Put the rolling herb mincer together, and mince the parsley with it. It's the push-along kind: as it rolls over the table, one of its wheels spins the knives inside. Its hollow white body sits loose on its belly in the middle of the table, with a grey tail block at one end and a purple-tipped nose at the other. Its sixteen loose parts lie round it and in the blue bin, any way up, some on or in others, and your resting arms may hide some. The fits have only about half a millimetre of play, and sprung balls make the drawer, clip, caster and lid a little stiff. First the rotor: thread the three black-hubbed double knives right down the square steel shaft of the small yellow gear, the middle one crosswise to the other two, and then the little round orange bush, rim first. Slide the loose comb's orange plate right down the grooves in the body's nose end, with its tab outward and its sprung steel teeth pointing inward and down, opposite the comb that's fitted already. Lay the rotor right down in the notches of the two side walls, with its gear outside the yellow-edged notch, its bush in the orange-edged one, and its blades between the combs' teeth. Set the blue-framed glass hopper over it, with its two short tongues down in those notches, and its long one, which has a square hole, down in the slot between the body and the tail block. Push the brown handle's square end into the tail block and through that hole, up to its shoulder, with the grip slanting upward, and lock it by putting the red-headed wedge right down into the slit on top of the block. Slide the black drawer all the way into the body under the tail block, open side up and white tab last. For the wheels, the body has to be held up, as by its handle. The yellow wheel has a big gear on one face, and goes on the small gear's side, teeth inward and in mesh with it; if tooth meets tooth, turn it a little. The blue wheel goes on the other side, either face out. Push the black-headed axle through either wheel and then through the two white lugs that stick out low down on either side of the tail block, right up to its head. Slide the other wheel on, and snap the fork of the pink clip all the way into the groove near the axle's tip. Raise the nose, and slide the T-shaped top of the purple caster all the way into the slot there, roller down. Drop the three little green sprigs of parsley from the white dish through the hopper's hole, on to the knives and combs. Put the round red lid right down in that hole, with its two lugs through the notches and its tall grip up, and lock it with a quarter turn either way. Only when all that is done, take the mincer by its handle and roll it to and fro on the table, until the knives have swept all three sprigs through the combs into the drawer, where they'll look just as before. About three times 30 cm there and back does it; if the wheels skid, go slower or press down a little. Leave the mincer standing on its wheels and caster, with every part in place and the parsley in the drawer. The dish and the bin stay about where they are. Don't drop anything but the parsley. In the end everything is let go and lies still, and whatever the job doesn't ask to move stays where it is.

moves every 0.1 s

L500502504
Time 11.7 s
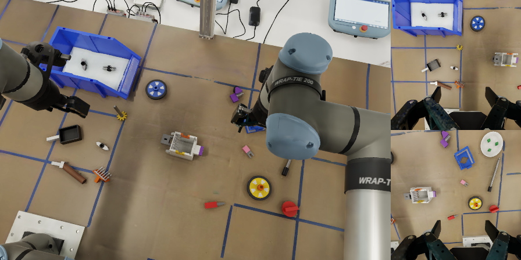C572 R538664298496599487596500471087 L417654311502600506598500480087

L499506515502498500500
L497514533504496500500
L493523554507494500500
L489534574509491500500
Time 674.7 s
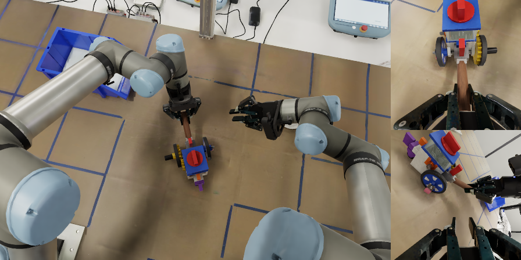C572 R530708330419557516459427555029 L489721327511590458402502479022

L506498475
L505499480
L505499479
L505499479
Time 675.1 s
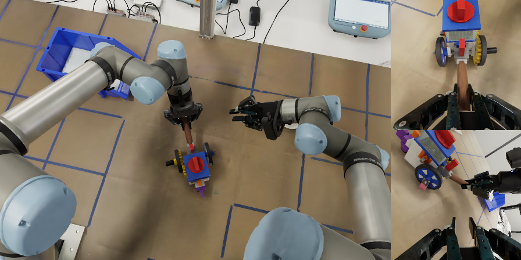C572 R530708330419557516459427555029 L491720322511590458402502479022

L506499477
L506499476
L506499475
L506499475
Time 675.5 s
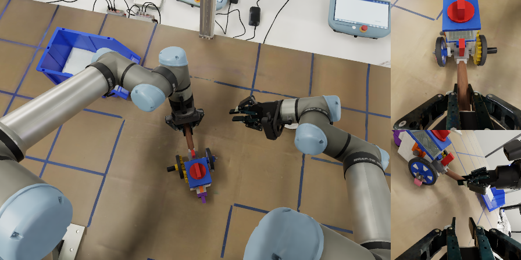C572 R530708330419557516459427555029 L492721316511590458402502479022

L506498475
L505498480
L505498480
L505499479
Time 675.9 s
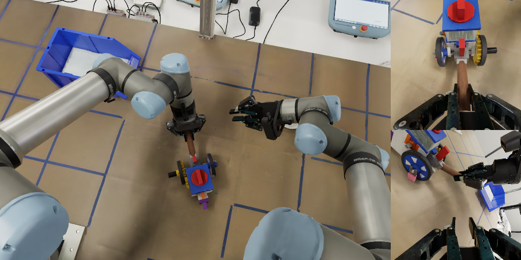C572 R530708330419557516459427555029 L493720311511590458402502479022

L505499478
L506499476
L506499475
L506499475
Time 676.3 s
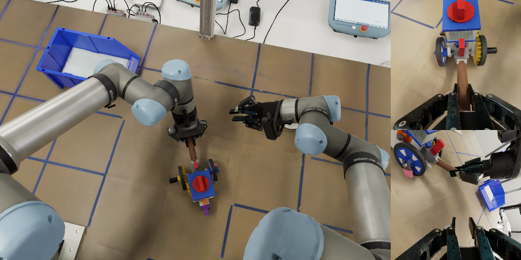C572 R530708330419557516459427555029 L494720306511590459402502479022

L506499475
L505499480
L505499480
L505499479
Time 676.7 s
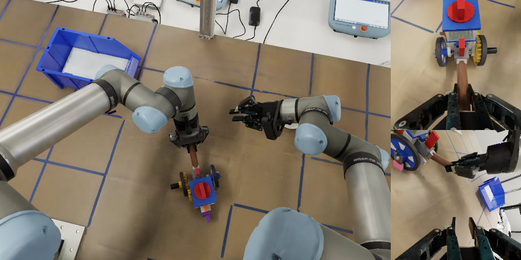C572 R530708330419557516459427555029 L496720301511590459402502479022

L505498477
L505498476
L506498475
L506499475
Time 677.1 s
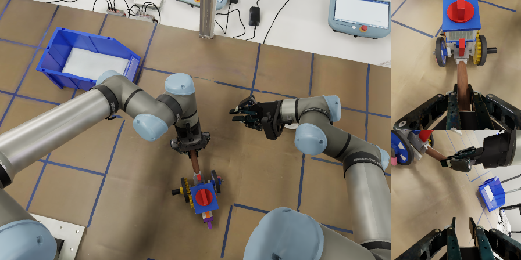C572 R530708330419557516459427555029 L497720296511590459402502479022

L506499474
L505499479
L505499479
L505499479
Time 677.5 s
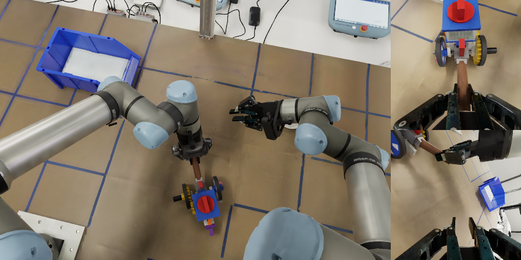C572 R530708330419557516459427555029 L498720290511590459402502479022

L505499478
L505499479
L502499490
L500499501
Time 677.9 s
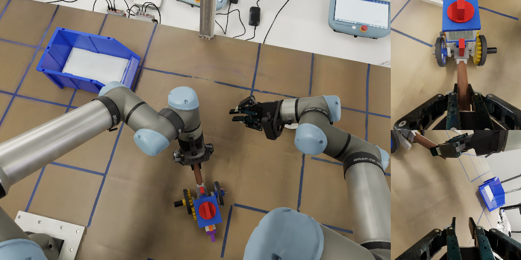C572 R530708330419557516459427555029 L499720286511590459402502479022

L497499511
L496499515
L496499519
L495499520
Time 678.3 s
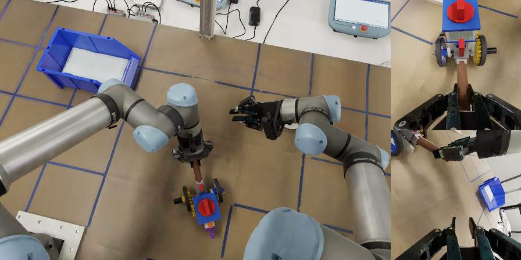C572 R530708330419557516459427555029 L498720289511590459402503479022

L495499522
L495500523
L495500524
L495500524
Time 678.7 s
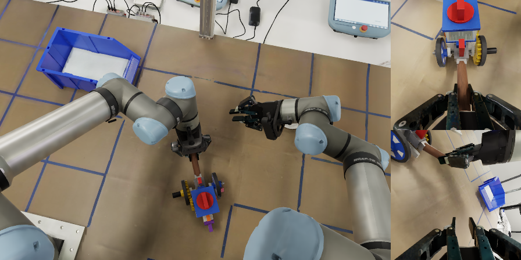C572 R530708330419557516459427555029 L497720295511590459402503479022

L495500524
L496500519
L496500519
L495500520
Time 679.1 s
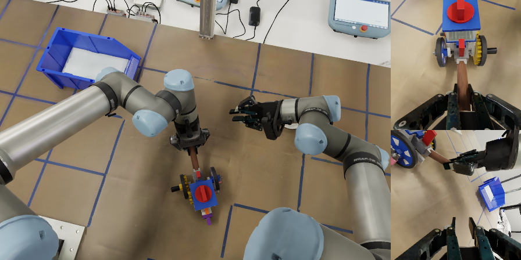C572 R530708330419557516459427555029 L496720300511590459402503479022

L495500522
L495500523
L495500524
L495500524
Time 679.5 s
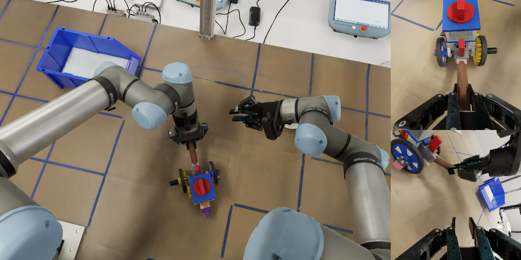C572 R530708330419557516459427555029 L495720305511590459402503479022

L494500524
L496499519
L495499519
L496500520
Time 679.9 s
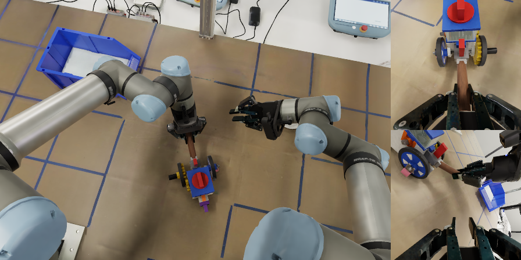C572 R530708330419557516459427555029 L493720310511590459402502479022

L495500521
L495500523
L495500524
L495500524
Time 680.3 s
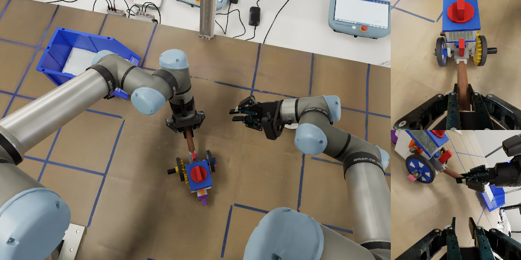C572 R530708330419557516459427555029 L492720316511590459402503479022

L495500524
L496500519
L496500519
L495500520
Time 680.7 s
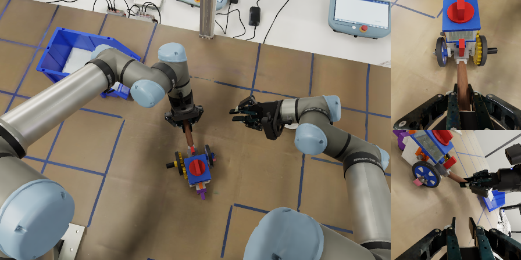C572 R530708330419557516459427555029 L491720321511590459402503479022

L495500521
L495500523
L495500524
L495500524
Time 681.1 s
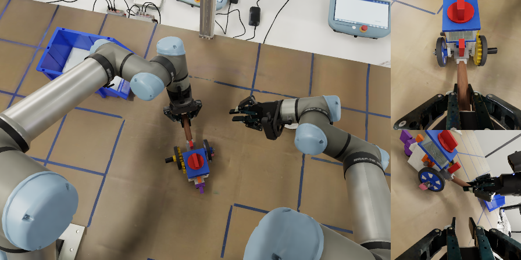C572 R530708330419557516459427555029 L490720326511590459402503479022

L495500524
L496500519
L495500519
L495500520
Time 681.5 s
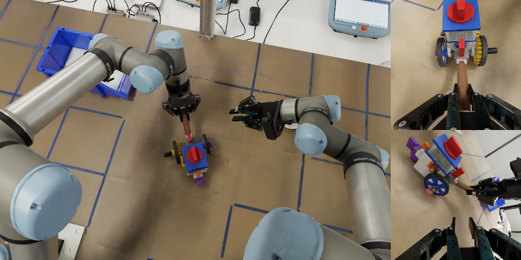C572 R530708330419557516459427555029 L489720331511590459402503479022

L495500521
L495500523
L495500524
L495500524
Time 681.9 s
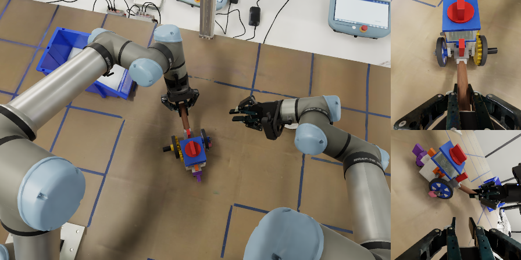C572 R530708330419557516459427555029 L487720336511590459402503479022

L495500524
L496500519
L496500519
L495500520
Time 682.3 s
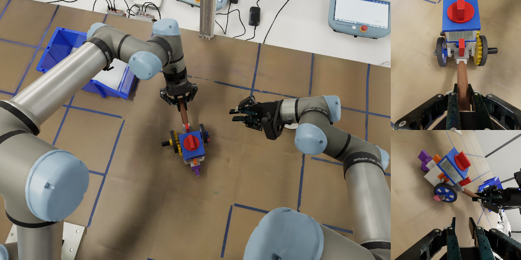C572 R530708330419557516459427555029 L486720342511590459402503479022

L495500521
L495500523
L495500524
L495500524
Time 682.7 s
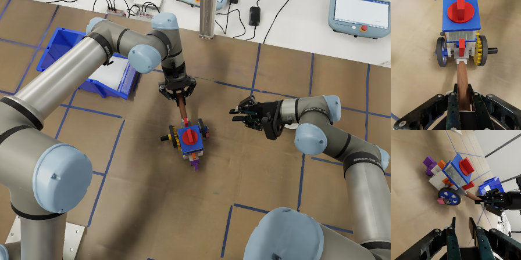C572 R530708330419557516459427555029 L485720347511590459402503479022

L494500524
L495500519
L495500519
L495500520
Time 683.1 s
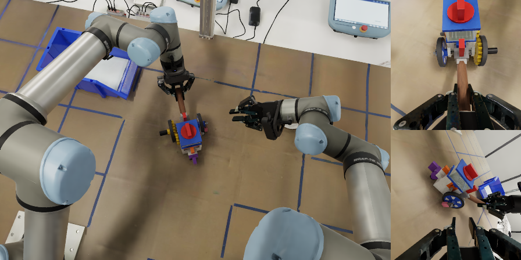C572 R530708330419557516459427555029 L484720352511590459402503479022

L495500521
L496500520
L498500509
L501500498
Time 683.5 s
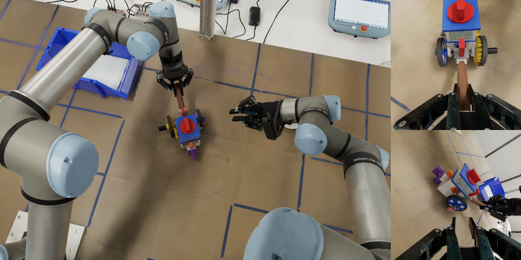C572 R530708330419557516459427555029 L483720356511590459402503479022

L503500488
L504500484
L505499480
L505498479
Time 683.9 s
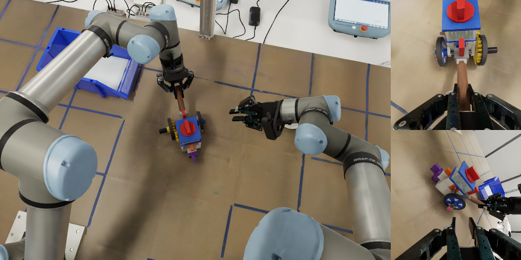C572 R530708330419557516459427555029 L483721353511590458402502479022

L506498477
L506498476
L506498475
L506498475
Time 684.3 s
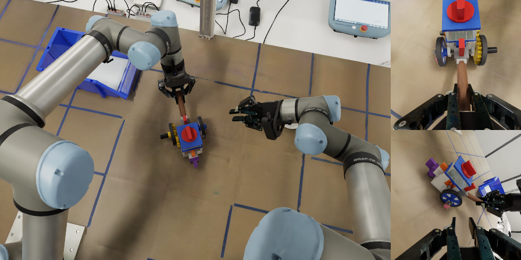C572 R530708330419557516459427555029 L485721348511590458402502479022

L507498475
L505498480
L505498480
L505498479
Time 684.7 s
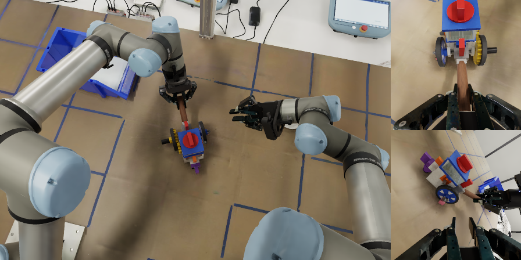C572 R530708330419557516459427555029 L486721343511590458402502479022

L506498478
L506499476
L507499475
L507499475
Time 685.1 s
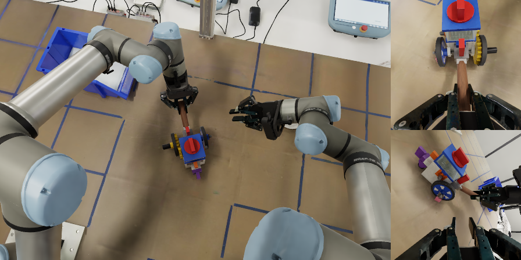C572 R530708330419557516459427555029 L487721337511590458402502479022

L506499475
L505498480
L505498480
L505498479
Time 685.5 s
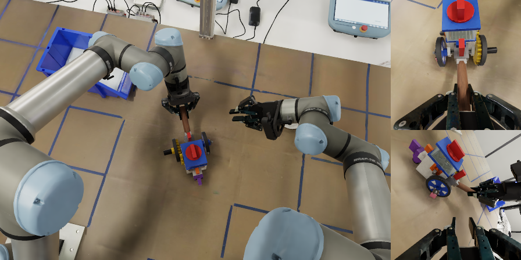C572 R530708330419557516459427555029 L488721332511590458402502479022

L506498478
L506498476
L506498475
L506499475
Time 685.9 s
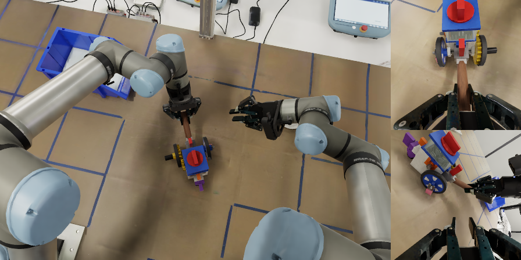C572 R530708330419557516459427555029 L489720327511590458402502479022

L506499475
L505499480
L505499480
L505499479
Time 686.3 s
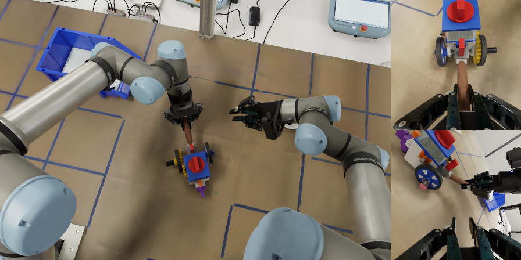C572 R530708330419557516459427555029 L491720322511590458402502479022

L505499477
L506498476
L506498475
L506498475
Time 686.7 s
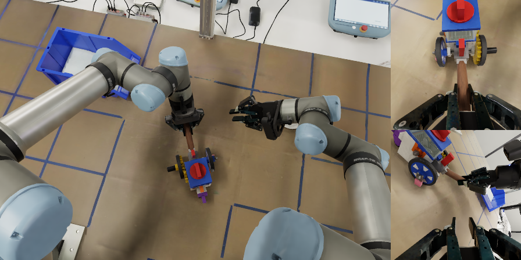C572 R530708330419557516459427555029 L492720317511590458402502479022

L506499475
L505499480
L505499480
L505499479
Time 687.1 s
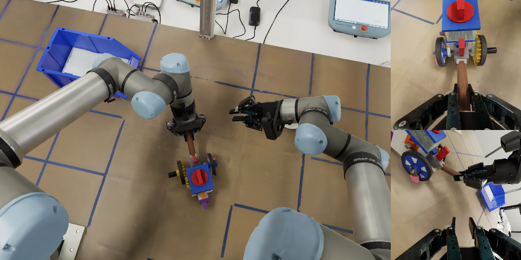C572 R530708330419557516459427555029 L493720311511590458402502479022

L505499477
L506499476
L506499475
L506499475
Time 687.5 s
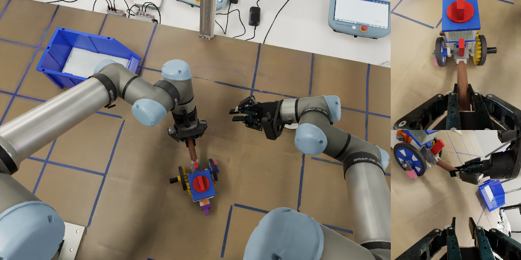C572 R530708330419557516459427555029 L494720306511590459402502479022

L506499475
L505499480
L505499480
L505499479
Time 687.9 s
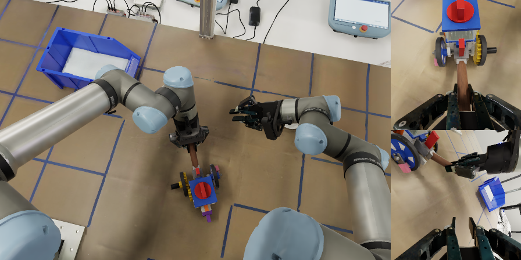C572 R530708330419557516459427555029 L496720301511590459402502479022

L505498477
L505498476
L505498475
L505499475
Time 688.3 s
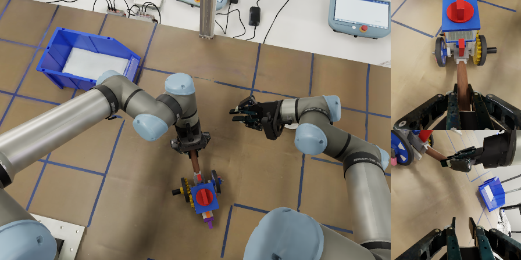C572 R530708330419557516459427555029 L497720296511590459402502479022

L505499474
L504499479
L505499479
L505499479
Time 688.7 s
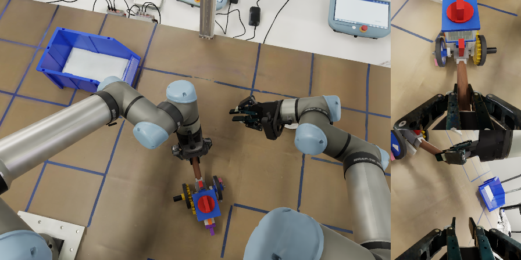C572 R530708330419557516459427555029 L498720291511590459402502479022

L505499477
L505499478
L502499489
L499499501
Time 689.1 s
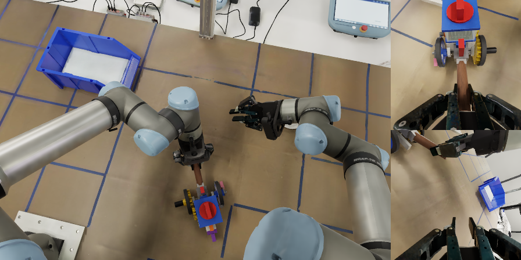C572 R530708330419557516459427555029 L499720286511590459402502479022

L497499511
L497499513
L496499518
L496500519
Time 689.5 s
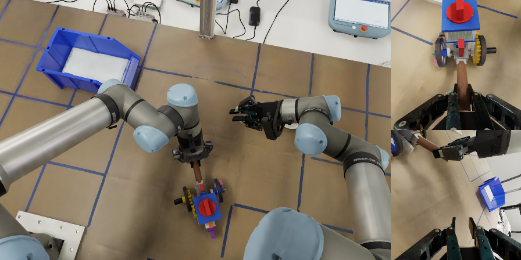C572 R530708330419557516459427555029 L498720289511590459402502479022

L495500522
L495500523
L495500524
L495500524
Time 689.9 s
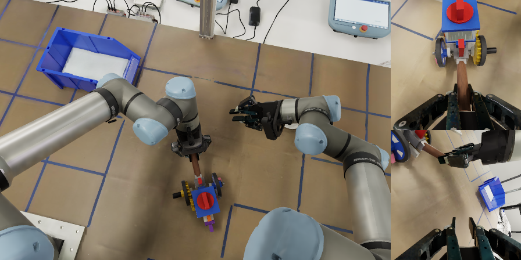C572 R530708330419557516459427555029 L497720294511590459402503479022

L495500524
L494500524
L494500524
L494500524
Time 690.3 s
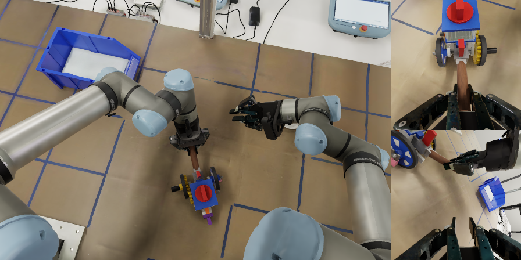C572 R530708330419557516459427555029 L496720300511590459402503479022

L495500524
L495500525
L495500525
L495499525
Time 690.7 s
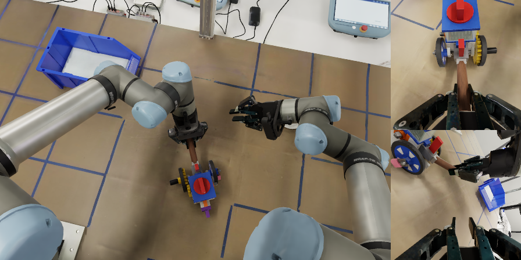C572 R530708330419557516459427555029 L494720306511590459402503479022

L495499525
L494500524
L494500524
L494500524
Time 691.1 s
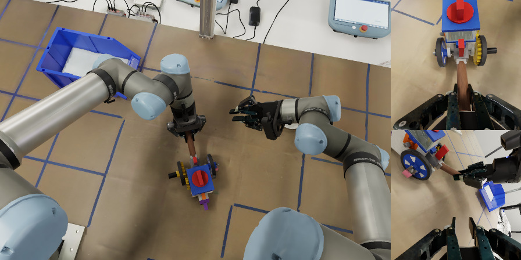C572 R530708330419557516459427555029 L493720312511590459402503479022

L495500524
L495500524
L495500524
L496500519
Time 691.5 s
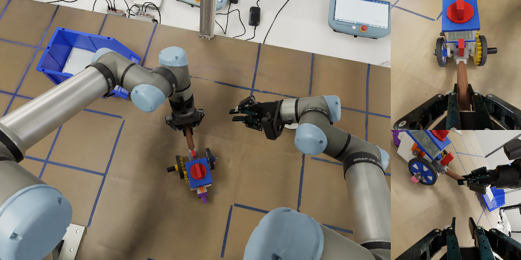C572 R530708330419557516459427555029 L492720318511590459402503479022

L496500519
L496500519
L495500521
L495500523
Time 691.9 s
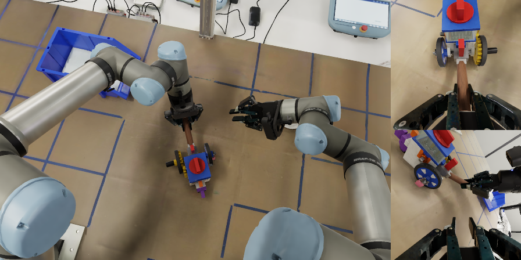C572 R530708330419557516459427555029 L491720322511590459402503479022

L495500524
L495500524
L495500524
L495500524
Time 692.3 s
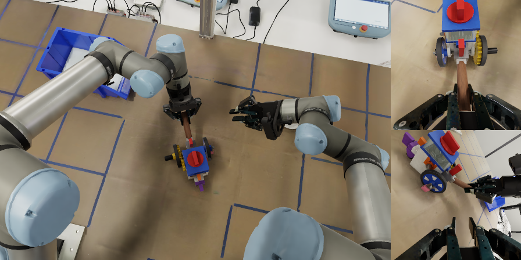C572 R530708330419557516459427555029 L489720328511590459402503479022

L494500524
L494500524
L494500524
L494500524
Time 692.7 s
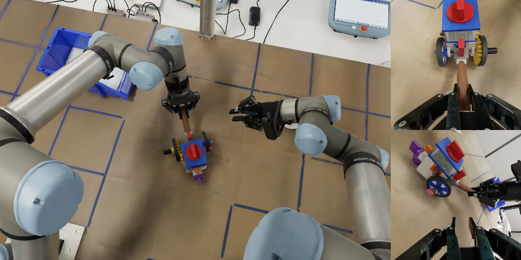C572 R530708330419557516459427555029 L488720334511590459402503479022

L495499524
L496500521
L496500521
L496500521
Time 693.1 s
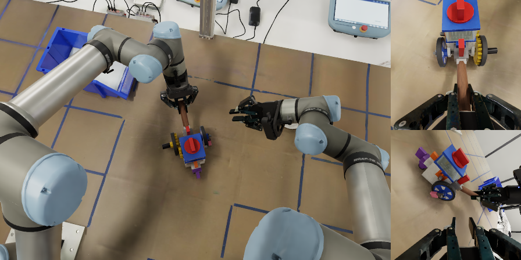C572 R530708330419557516459427555029 L487720339511590459402502479022

L495500522
L495500523
L495500521
L495500521
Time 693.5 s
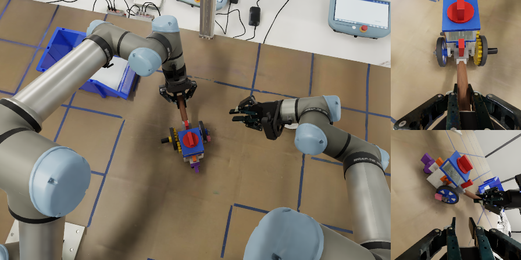C572 R530708330419557516459427555029 L486720344511590459402503479022

L495500521
L496500518
L497500515
L498500512
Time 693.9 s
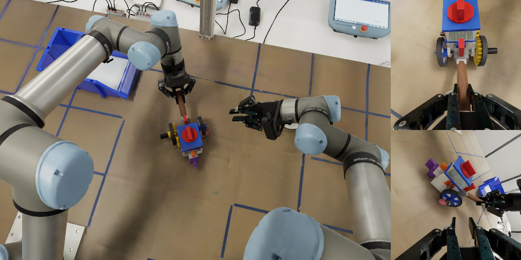C572 R530708330419557516459427555029 L485720349511590459402503479022

L499500508
L499500505
L500499502
hold
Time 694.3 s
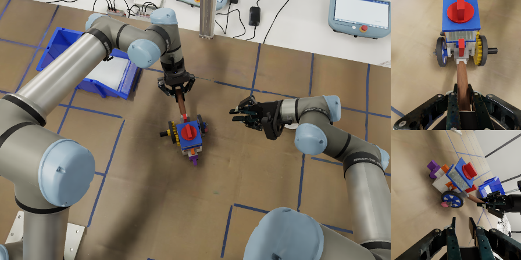C572 R530708330419557516459427555029 L484720350511590459402502479022

L500499500501500500516
L500499500501500500516
L500499500501500500516
L500499500500500500516
